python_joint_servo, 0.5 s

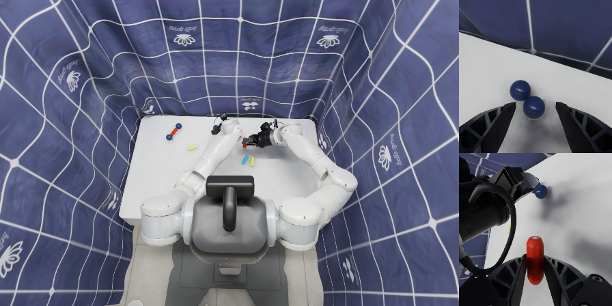R joints -40 -45 23 -75 108 50 10, 471 -65 103, 14 81 -57, 20 -59 -78, 18. L joints 52 -96 -56 -60 -62 32 68, 590 56 61, 58 21 -79, 34 -94 0, 48. Camera -177 -8 1230, 47 2 -88, 3 -100 0
right.servo_j([-0.690, -0.781, 0.397, -1.303, 1.889, 0.878, 0.168])
right.gripper.move(0.018)
left.servo_j([0.909, -1.667, -0.982, -1.043, -1.075, 0.556, 1.185])
left.gripper.move(0.048)

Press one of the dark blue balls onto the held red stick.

right.gripper.move(0.004)
left.servo_j([0.863, -1.671, -0.952, -0.845, -1.039, 0.467, 1.034])
